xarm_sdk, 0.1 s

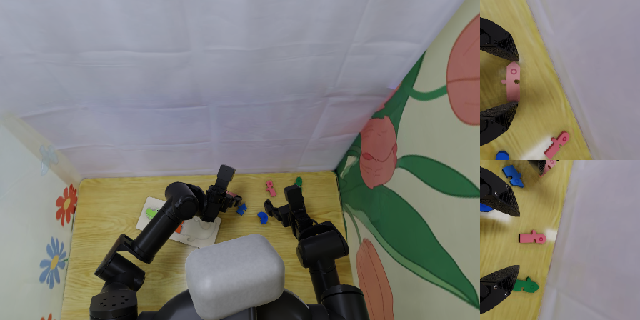R 408 -178 64, 65 17 -74, 26 -97 0, 80. L 436 10 39, 43 -22 -88, -44 -90 1, 66. Camera 75 -6 1280, 37 -3 -93, -3 -100 1
right.set_servo_cartesian([408.1, -177.8, 64.3, 179.9, -42.3, 15.2])
right.set_gripper_position(733)
left.set_servo_cartesian([435.6, 10.1, 38.8, 179.2, -28.8, -25.6])
left.set_gripper_position(612)

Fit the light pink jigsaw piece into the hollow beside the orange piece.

right.set_servo_cartesian([408.2, -178.0, 64.0, 179.9, -42.2, 15.2])
right.set_gripper_position(732)
left.set_servo_cartesian([424.6, 29.6, 39.5, 179.9, -29.0, -35.0])
left.set_gripper_position(514)
